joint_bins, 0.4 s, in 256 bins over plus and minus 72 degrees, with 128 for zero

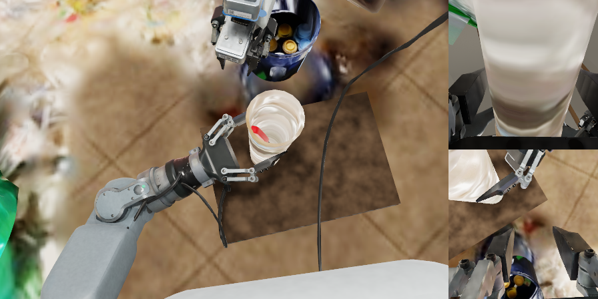R joints 38 69 -90 80 25 19 -69, 441 -37 365, -25 13 -96, 39 92 2, 40. L joints 63 -73 2 -68 143 43 -63, 341 -86 317, 24 -91 35, 97 25 1, 75. Camera 111 26 1202, 23 -3 -97, -13 -99 0

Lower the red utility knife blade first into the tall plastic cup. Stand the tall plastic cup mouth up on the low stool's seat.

128 128 128 128 128 128 128 102 129 119 115 137 133 128 115 85
